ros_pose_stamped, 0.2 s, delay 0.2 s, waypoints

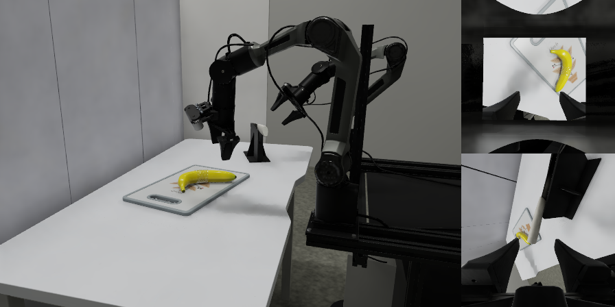R 212 -225 183, 65 39 -66, -52 -41 -75, 65. L 295 205 161, 15 -26 -95, 57 -76 30, 79. Camera -18 1148 411, 28 -92 -26, -96 -29 0
right_pose: {position: {x: 0.2119, y: -0.2247, z: 0.1833}, orientation: {x: -0.809, y: 0.416, z: -0.219, w: 0.352}}
right_gripper: {position: 0.0652}
left_pose: {position: {x: 0.2954, y: 0.2052, z: 0.1613}, orientation: {x: 0.939, y: 0.310, z: 0.032, w: 0.149}}
left_gripper: {position: 0.0786}

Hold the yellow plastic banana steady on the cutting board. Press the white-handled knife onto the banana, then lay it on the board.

right_pose: {position: {x: 0.2333, y: -0.2155, z: 0.1724}, orientation: {x: -0.770, y: 0.491, z: -0.167, w: 0.372}}
right_gripper: {position: 0.0605}
left_pose: {position: {x: 0.3468, y: 0.1796, z: 0.1442}, orientation: {x: 0.891, y: 0.423, z: 0.004, w: 0.165}}
left_gripper: {position: 0.0756}
